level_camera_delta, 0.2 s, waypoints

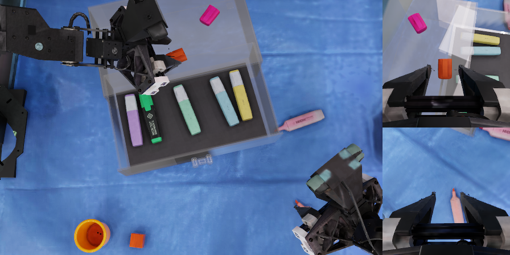R 187 684 29, -35 89 29, 79 11 60, 39. L -60 653 303, 65 71 28, 38 1 -92, 43. Camera 782, -3 97 24, 100 3 0

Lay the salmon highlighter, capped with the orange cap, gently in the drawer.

R522526484504492496503 L500500500500500500501
